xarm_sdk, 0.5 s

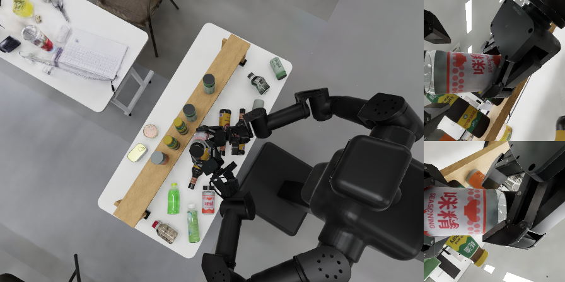R 525 76 197, 82 57 10, 38 -66 65, 62. L 494 115 250, 92 -37 -10, 26 78 -57, 87. Camera 397 176 1124, 7 -12 -99, -86 -51 0
right.set_servo_cartesian([525.0, 76.2, 196.7, 81.3, -48.6, 131.2])
right.set_gripper_position(495)
left.set_servo_cartesian([494.5, 114.6, 249.7, -99.7, 54.9, -120.0])
left.set_gripper_position(692)

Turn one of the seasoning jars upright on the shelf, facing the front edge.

right.set_servo_cartesian([525.2, 76.9, 197.4, 81.3, -48.6, 131.4])
right.set_gripper_position(326)
left.set_servo_cartesian([509.8, 108.3, 248.1, -99.5, 55.1, -119.8])
left.set_gripper_position(690)
